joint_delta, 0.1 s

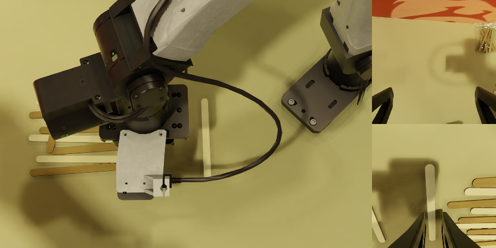R joints 66 98 57 -48 0 -72, 116 -49 23, 1 1 -100, 67 74 1, 20. L joints 13 77 98 -83 6 11, 275 355 309, 48 0 -88, 1 -100 1, 98. Camera -88 74 737, 24 -22 -94, -69 -72 0

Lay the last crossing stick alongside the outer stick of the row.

R484453526495498493501
